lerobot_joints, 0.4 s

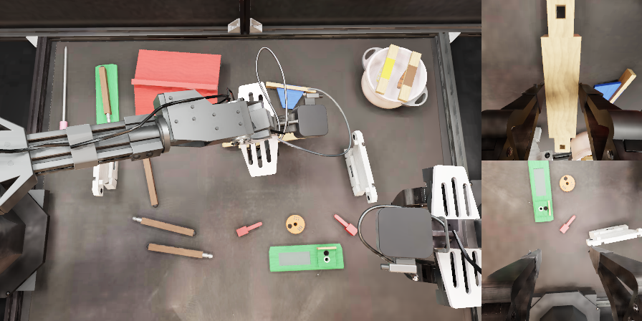R joints 2 -29 35 -2 66 1, 2 -203 212, 0 31 -95, 100 0 0, 51. L joints 17 32 -9 11 50 7, 190 -41 53, 19 -27 -94, 98 12 17, 35. Camera 4 -1 705, 20 1 -98, -1 -100 -1
{"right_j1.pos": 1.6, "right_j2.pos": -29.2, "right_j3.pos": 35.0, "right_j4.pos": -1.5, "right_j5.pos": 65.9, "right_j6.pos": 1.2, "right_grip.pos": 87, "left_j1.pos": 16.5, "left_j2.pos": 32.2, "left_j3.pos": -8.8, "left_j4.pos": 10.5, "left_j5.pos": 49.8, "left_j6.pos": 7.2, "left_grip.pos": 60}

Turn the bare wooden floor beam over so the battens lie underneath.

{"right_j1.pos": 1.6, "right_j2.pos": -29.2, "right_j3.pos": 34.9, "right_j4.pos": -1.5, "right_j5.pos": 66.0, "right_j6.pos": 1.1, "right_grip.pos": 88, "left_j1.pos": 14.0, "left_j2.pos": 35.9, "left_j3.pos": -18.1, "left_j4.pos": 4.8, "left_j5.pos": 67.5, "left_j6.pos": 12.3, "left_grip.pos": 0}
